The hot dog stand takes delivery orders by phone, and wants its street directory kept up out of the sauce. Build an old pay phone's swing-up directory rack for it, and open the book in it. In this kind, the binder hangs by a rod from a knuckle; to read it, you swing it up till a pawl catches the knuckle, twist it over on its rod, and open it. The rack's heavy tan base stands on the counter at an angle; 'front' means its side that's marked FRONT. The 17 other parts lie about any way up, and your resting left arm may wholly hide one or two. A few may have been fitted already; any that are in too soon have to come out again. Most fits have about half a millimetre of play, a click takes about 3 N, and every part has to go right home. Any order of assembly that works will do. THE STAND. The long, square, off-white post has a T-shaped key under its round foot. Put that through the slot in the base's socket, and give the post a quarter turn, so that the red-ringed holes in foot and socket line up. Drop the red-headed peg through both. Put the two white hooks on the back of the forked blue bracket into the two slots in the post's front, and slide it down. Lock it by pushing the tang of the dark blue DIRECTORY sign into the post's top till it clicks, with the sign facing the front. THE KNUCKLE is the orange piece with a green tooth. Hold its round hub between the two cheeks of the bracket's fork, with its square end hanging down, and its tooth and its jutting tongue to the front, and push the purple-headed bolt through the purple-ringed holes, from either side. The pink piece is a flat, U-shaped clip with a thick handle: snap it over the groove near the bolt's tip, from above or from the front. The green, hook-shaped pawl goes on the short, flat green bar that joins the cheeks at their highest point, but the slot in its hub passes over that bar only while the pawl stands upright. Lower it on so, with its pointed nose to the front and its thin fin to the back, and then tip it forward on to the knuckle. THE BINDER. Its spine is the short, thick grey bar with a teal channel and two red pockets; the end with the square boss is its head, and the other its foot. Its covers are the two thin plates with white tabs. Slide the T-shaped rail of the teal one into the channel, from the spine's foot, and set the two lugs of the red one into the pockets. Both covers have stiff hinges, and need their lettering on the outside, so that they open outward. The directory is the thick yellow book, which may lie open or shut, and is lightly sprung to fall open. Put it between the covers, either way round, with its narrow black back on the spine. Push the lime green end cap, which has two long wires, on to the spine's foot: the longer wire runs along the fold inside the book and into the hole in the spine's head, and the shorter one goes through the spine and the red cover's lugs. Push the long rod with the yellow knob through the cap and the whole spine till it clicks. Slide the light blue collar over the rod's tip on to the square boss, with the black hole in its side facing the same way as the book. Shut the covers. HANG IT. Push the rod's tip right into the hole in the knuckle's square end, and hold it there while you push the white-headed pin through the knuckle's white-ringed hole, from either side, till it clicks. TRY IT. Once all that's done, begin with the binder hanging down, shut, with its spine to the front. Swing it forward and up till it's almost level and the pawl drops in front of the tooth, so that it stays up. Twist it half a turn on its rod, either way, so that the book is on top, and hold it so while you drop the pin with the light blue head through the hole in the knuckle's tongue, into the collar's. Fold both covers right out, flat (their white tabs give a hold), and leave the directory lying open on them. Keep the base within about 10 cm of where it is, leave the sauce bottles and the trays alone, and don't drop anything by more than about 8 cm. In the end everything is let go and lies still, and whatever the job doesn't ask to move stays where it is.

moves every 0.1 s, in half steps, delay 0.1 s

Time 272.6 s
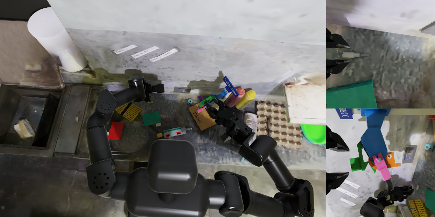C570 R563723340452531582412486454042e634716224 L480810377515599501507500400021e435709316

L497504497
hold
hold
hold
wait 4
L500518498500500500515
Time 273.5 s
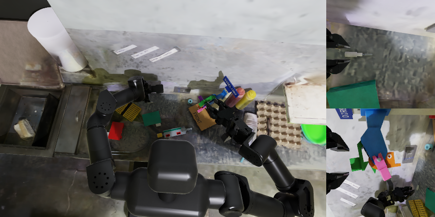C570 R563723340452531582412486454042e634716224 L479811376514599500507499400021e435710315

L502536499500500500515
L507540498500500500510
L517532496
L517528498
L517528498
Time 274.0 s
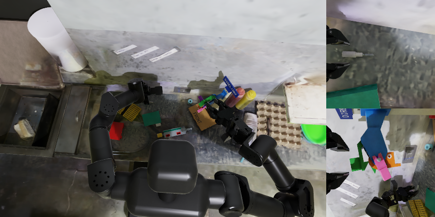C570 R563723340452531582412486454042e634716224 L478818376514599500508499400034e437714315

L517518498500502500466
L515506499500502500466
L515500497500504498477
L515500495500504498488
L511500497500502500488
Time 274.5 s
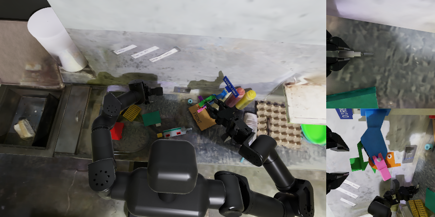C570 R563723340452531582412486454042e634716224 L479821376514599500508499400012e439716314

L509500498500502500488
L508466500
L508430500
L498406508
L491404510
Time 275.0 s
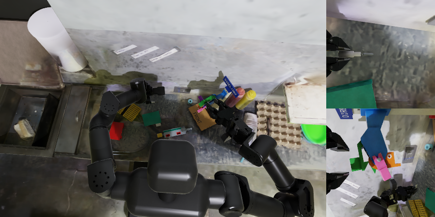C570 R563723340452531582412486454042e634716224 L481813375514599499506499400012e437712315

L497442505
L496476507
L491498502
L491500502
L491500502
L491498502
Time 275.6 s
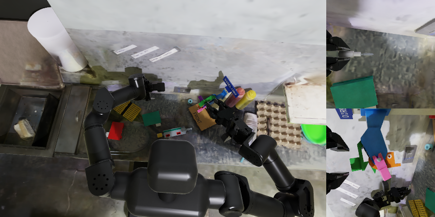C570 R563723340452531582412486454042e634716224 L481804376515599500506499400012e433705316

L494498501
hold
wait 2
L504500501e500500500
L515502499501498494490e500502500
L533504498503496488490e502504500
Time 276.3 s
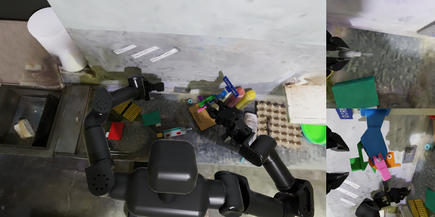C570 R563723340452531582412486454042e634716224 L481804376515599501507499400012e432705316

L549508493504496484490e502506499
L564508491505496481490e504510499
L579506488506494477490e504510499
L591500489507490473490e506512499
L599496489507486469490e506512499
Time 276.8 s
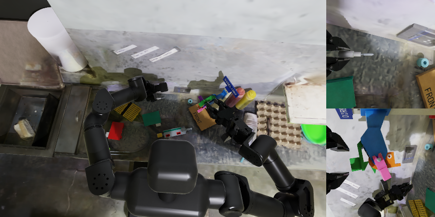C570 R563723340452531582412486454042e634716224 L494804376532595507514503401012e432706316

L605490490508480467490e508514500
L603486490506476468490e511516498
L603480492504472468490e513518499
L596476496504466468490e513518499
L582476499501460471490e511518498
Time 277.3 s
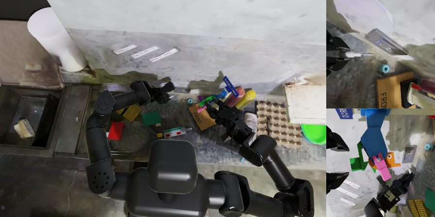C570 R563723340452531582412486454042e634716224 L517800377553581525540502408012e433710315

L566480499496456474490e513518499
L553482501493454478490e513518497
L535490498490450483490e513518497
L522498493484448488490e513520497
L510510486479448493490e513520497
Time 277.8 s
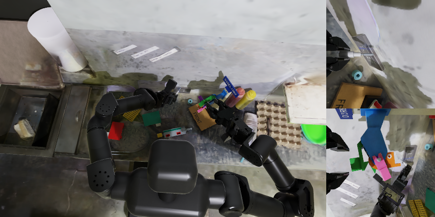C570 R563723340452531582412486454042e634716224 L526796380550573547577487437012e434714314

L499518477476448496490e513518497
L490524465473452502490e511518497
L483530453470456507490e511518497
L480530446469458509490e511516497
L481532436467462510490e511516497
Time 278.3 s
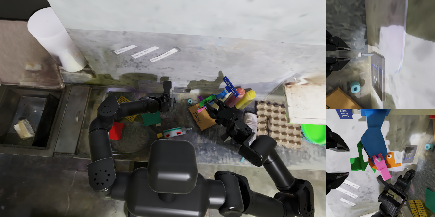C570 R563723340452531582412486454042e634716224 L519802374524585546597480485012e436718313

L480530429466466512490e511514497
L482524430468472513490e511512497
L488518431472478512490e509512496
L492514438475484510490e509510498
L497510444477488509490e511508498
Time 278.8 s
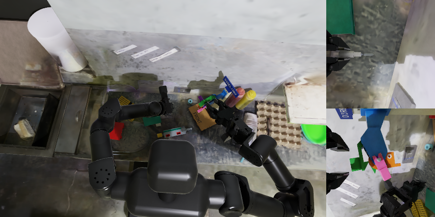C570 R563723340452531582412486454042e634716224 L509809358502597523598494519012e436720312

L502504459486492507490e509506498
L508502473491496502490e508506500
L514502485e508504500
L514500493
L512500495
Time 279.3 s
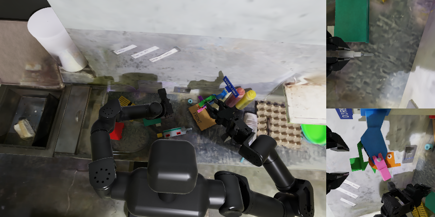C570 R563723340452531582412486454042e634716224 L507810352496599514597500526012e437721312

L512500493
L514500493
L510500494
L504498499
hold
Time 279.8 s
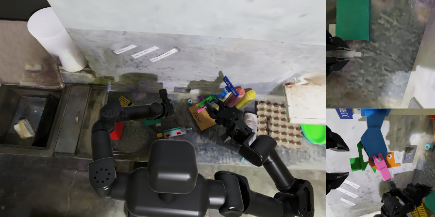C570 R563723340452531582412486454042e634716224 L509810351497599513597500525012e438722312

hold
L502516499
L500532498
L499528498
L496524499
L500522500
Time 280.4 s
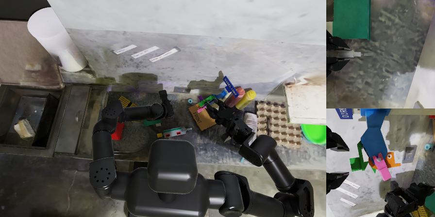C570 R563723340452531582412486454042e634716224 L509814351497599513597500525013e439723311

L499524498
L500520498
L500512500
L498512500
L498512500
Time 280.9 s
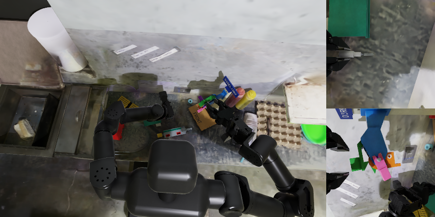C570 R563723340452531582412486454042e634716224 L509818351497599513597500525013e441725311

L498514500
L500514500
L500510500502502500518
L500506498502502500518
L500502498500500500515
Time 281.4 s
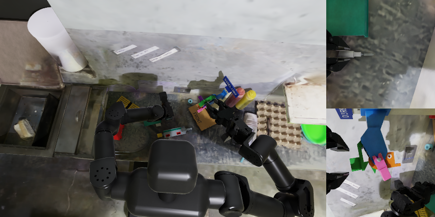C570 R563723340452531582412486454042e634716224 L509821351497599514597500524020e441726310

hold
hold
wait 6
L500478498e493492504
L502434490e475474508
L499420496e469468511
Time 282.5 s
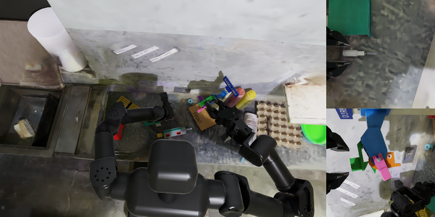C570 R563723340452531582412486454042e634716224 L510818349497599513597500524029e441726311

L492452508e478480505
L488486507
L486500505
L486500507
L486500507
